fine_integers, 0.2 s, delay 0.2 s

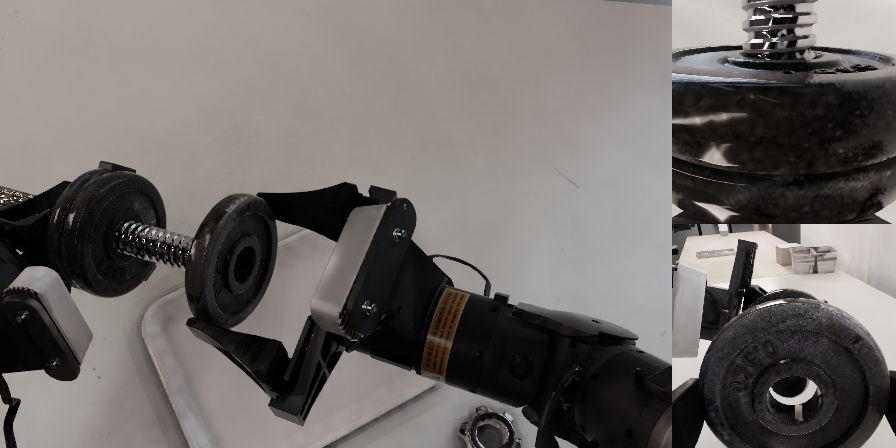R 292 66 211, 28 95 -16, 96 -28 0, 93. L 346 216 162, 91 -34 -24, -31 -18 -93, 23. Camera 92 -18 647, 48 5 -88, 11 -99 0
29240,6621,21076,-15551,-11572,-13189,9339,34633,21565,16225,-14395,15443,-14816,2310

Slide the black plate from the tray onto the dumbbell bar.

29274,7354,20703,-15525,-11600,-13158,7000,34730,21373,17273,-14029,15160,-15262,0
